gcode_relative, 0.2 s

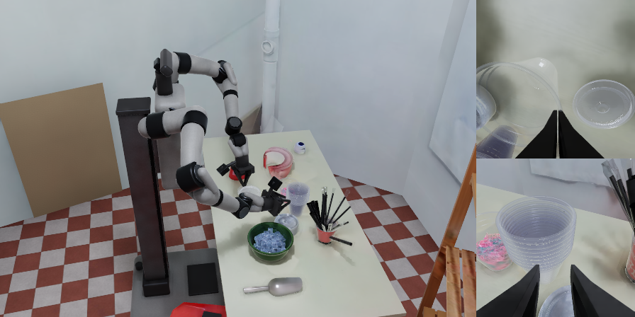R 430 -230 127, 86 43 -29, 45 -89 0, 27. L 280 -93 120, 5 -18 -98, -31 93 -19, 1. Camera 63 -1591 1285, 11 82 -56, 99 -13 0

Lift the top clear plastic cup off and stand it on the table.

T1 G91 G1 X0.0 Y0.0 Z0.0 A0.0 B0.0 C0.0 S26.5
T2 G91 G1 X-2.3 Y-0.5 Z-9.6 A-0.1 B-0.2 C0.1 S0.0
